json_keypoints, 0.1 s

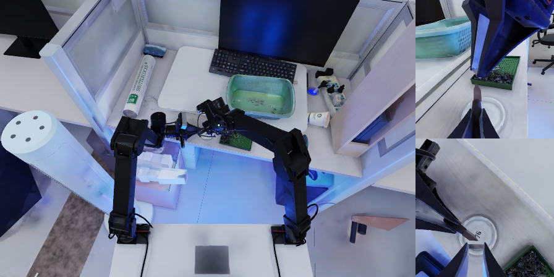R 432 9 29, 45 33 -83, 60 -80 1, 16. L 435 56 -9, 14 -98 -9, -99 -14 -7, 11. Camera -134 29 873, 51 -2 -86, 0 -100 2
{"right": {"points": [377.8, -31.0, 128.5, 421.2, 23.3, 29.1, 443.0, -5.5, 29.4]}, "left": {"points": [417.3, 174.6, 2.8, 419.6, 54.3, -9.7, 449.8, 58.5, -7.5]}}

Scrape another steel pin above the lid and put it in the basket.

{"right": {"points": [377.4, -29.7, 130.4, 424.5, 19.8, 31.2, 436.7, 4.0, 31.2]}, "left": {"points": [417.3, 174.6, 2.6, 424.8, 55.0, -9.4, 444.5, 57.8, -7.9]}}
